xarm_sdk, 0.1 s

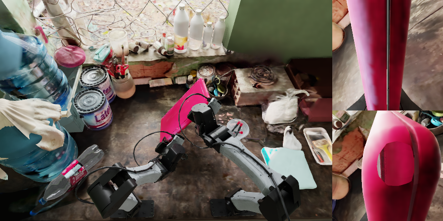R 371 -81 285, 88 3 -47, -27 -78 -56, 19. L 302 68 114, 90 7 -43, -22 -78 -59, 19. Camera -115 49 984, 57 2 -82, -1 -100 -3
right.set_servo_cartesian([371.0, -80.5, 284.7, -129.6, -42.9, -58.7])
right.set_gripper_position(165)
left.set_servo_cartesian([302.5, 68.4, 114.4, -126.1, -43.0, -59.2])
left.set_gripper_position(161)

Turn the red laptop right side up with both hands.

right.set_servo_cartesian([357.1, -67.6, 344.6, -135.5, -57.9, -49.3])
right.set_gripper_position(0)
left.set_servo_cartesian([302.0, 27.0, 148.2, -132.6, -58.7, -50.0])
left.set_gripper_position(0)
